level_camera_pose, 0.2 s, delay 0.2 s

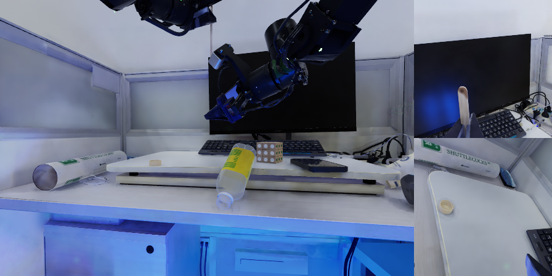R 24 -56 502, -74 31 59, 40 -50 77, 87. L 13 -266 538, 65 -16 74, 75 0 -66, 5. Camera 145, 0 3 100, 100 1 0
R506486376426531559540450577087 L503433384565484574575500434005

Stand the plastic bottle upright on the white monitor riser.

R507491371430549552512437577087 L503433384565484574575500434000
